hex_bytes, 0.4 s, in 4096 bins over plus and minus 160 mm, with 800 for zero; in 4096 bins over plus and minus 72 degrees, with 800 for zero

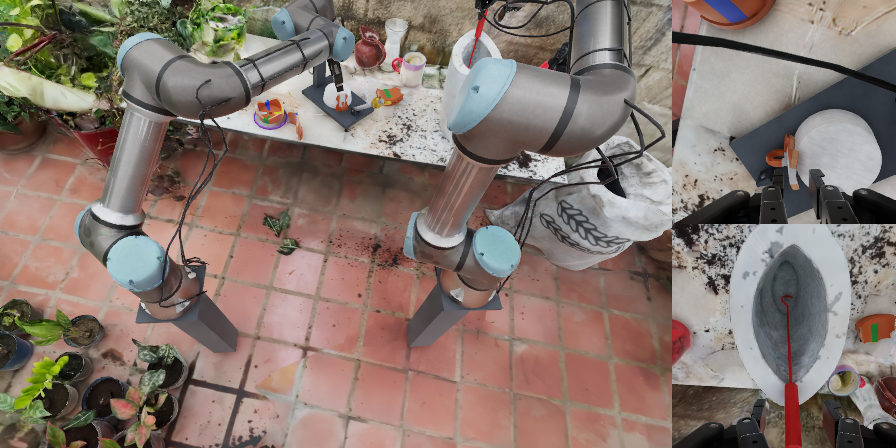R 431 585 990, 1 93 37, -100 -1 7, 51. L 25 831 997, 23 97 -9, -19 13 97, 24. Camera 947, 2 87 49, 100 -2 0

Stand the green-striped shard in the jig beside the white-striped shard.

7FA80580E8008008006C63A7912A0478676B82A15B
